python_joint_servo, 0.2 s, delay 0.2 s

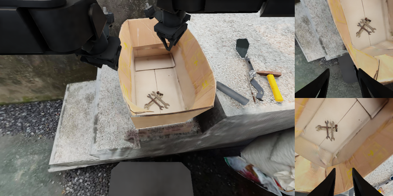R joints -91 17 103 -82 -89 -17 81, 618 -57 128, 7 -11 -99, 74 -66 13, 29. L joints 84 -38 -93 123 92 73 -68, 507 147 139, 19 -3 -98, -21 -98 -1, 49. Torso joints 13. Base. Camera 218 25 437, 50 0 -86, 0 -100 0
right.servo_j([-1.583, 0.301, 1.806, -1.434, -1.546, -0.302, 1.409])
right.gripper.move(0.029)
left.servo_j([1.467, -0.661, -1.632, 2.139, 1.606, 1.271, -1.194])
left.gripper.move(0.049)
torso.move(0.013)
base.move(0.000, 0.000, 0.000)

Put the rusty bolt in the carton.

right.servo_j([-1.582, 0.305, 1.809, -1.440, -1.547, -0.302, 1.409])
right.gripper.move(0.030)
left.gripper.move(0.050)
